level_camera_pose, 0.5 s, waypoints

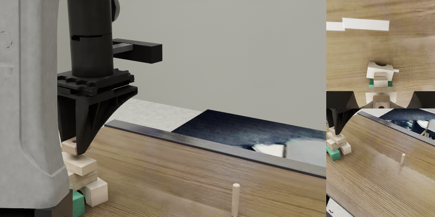R -123 244 573, 0 100 -2, 79 -1 -62, 24. Camera 337, 0 32 95, 100 0 0
R469561393500600498579499438024

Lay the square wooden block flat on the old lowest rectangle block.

R469563393500600495579497438047
